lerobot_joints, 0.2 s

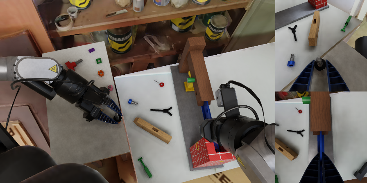R joints -92 -62 81 -108 95 -52 111, 435 -48 133, 30 37 -88, 76 -64 -1, 4. L joints 10 78 -18 -117 -61 -36 -7, 268 192 32, 24 -75 -62, -95 -30 0, 27. Camera 152 -21 775, 29 28 -91, 69 -72 0
{"right_j1.pos": -91.9, "right_j2.pos": -62.2, "right_j3.pos": 80.8, "right_j4.pos": -108.0, "right_j5.pos": 95.5, "right_j6.pos": -51.9, "right_j7.pos": 111.2, "right_grip.pos": 4, "left_j1.pos": 10.2, "left_j2.pos": 78.5, "left_j3.pos": -18.3, "left_j4.pos": -117.4, "left_j5.pos": -61.2, "left_j6.pos": -36.3, "left_j7.pos": -7.5, "left_grip.pos": 27}

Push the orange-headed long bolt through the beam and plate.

{"right_j1.pos": -91.9, "right_j2.pos": -62.2, "right_j3.pos": 80.8, "right_j4.pos": -108.0, "right_j5.pos": 95.5, "right_j6.pos": -51.9, "right_j7.pos": 111.2, "right_grip.pos": 0, "left_j1.pos": 12.4, "left_j2.pos": 81.5, "left_j3.pos": -15.1, "left_j4.pos": -120.3, "left_j5.pos": -59.3, "left_j6.pos": -35.5, "left_j7.pos": -8.8, "left_grip.pos": 0}
